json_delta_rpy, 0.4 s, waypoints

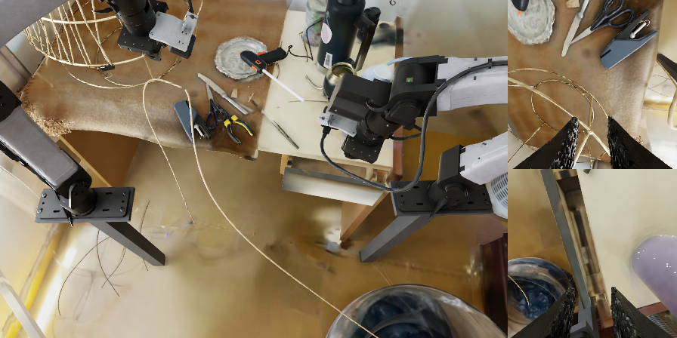R 88 -200 88, 16 10 -98, 89 -44 11, 34. L 255 208 221, 23 -2 -97, -94 27 -22, 29. Camera -280 5 748, 44 1 -90, -1 -100 -2

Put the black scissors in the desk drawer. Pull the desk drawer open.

{"right": {"position": {"x": -10.1, "y": 57.6, "z": -72.3}, "rotation": {"roll": 1.0, "pitch": 6.4, "yaw": 14.4}, "grip": 0.37}, "left": {"position": {"x": 20.4, "y": -56.1, "z": -59.2}, "rotation": {"roll": 7.8, "pitch": 7.5, "yaw": -27.8}, "grip": 0.30}}
